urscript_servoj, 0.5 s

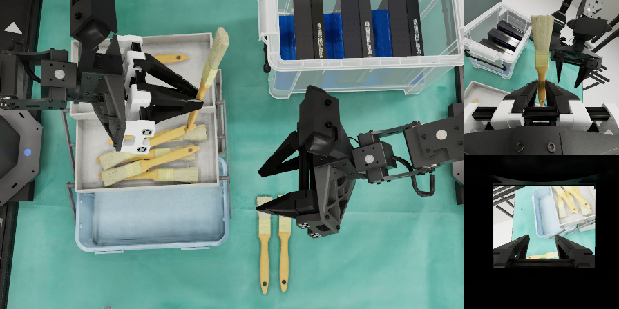R joints 11 -8 37 1 5 26, -86 -29 208, -17 83 -54, 92 -7 -39, 48. L joints 3 -25 40 -1 8 -25, 19 63 285, 5 -91 -41, -89 -23 40, 12. Camera -150 0 799, 18 3 -98, 1 -100 -2
servoj([0.1874, -0.1407, 0.6488, 0.0220, 0.0827, 0.4546]) # right
rq_move(65) # right
servoj([0.0595, -0.4401, 0.7063, -0.0240, 0.1454, -0.4449]) # left
rq_move(206) # left

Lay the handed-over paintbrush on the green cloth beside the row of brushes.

servoj([0.0892, -0.3005, 0.8573, -0.0026, -0.2514, 0.6118]) # right
rq_move(63) # right
servoj([0.0184, -0.2713, 0.7950, 0.0210, -0.4074, -0.6617]) # left
rq_move(253) # left
